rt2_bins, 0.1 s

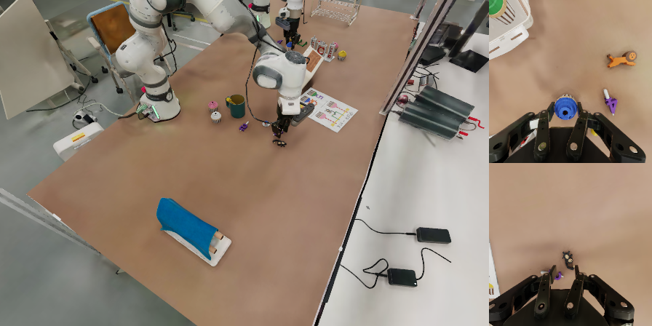R 613 -441 69, -2 -4 -100, -23 -97 4, 46. L 323 312 30, 0 0 -100, -88 47 0, 52. Camera 861 -1148 858, -32 50 -81, 86 50 -3

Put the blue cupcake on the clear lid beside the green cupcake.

0 129 127 126 128 128 128 121 128 128 128 128 128 128 104
